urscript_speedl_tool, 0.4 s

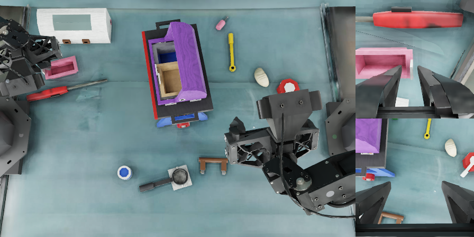R 151 574 154, -12 71 70, 99 0 17, 65. L -346 738 330, 0 100 0, -96 1 -28, 20. Camera 783, 0 97 26, 100 0 0

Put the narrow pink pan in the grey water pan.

speedl(in_tool([0.000, 0.000, 0.000, 0.00, 0.00, 0.00]), a=5) # right
rq_move(0) # right
speedl(in_tool([-0.001, 0.001, 0.000, 0.01, 0.01, 0.01]), a=5) # left
rq_move(255) # left
